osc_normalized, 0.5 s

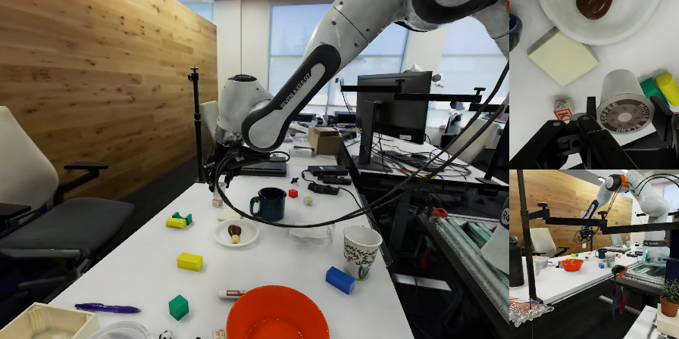R 744 -87 152, 29 -18 -94, 56 83 1, 51. Camera 446 580 460, 25 -91 -33, -96 -27 1

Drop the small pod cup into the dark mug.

[-0.323, -0.303, 0.003, -0.006, -0.001, -0.072, 0.77]
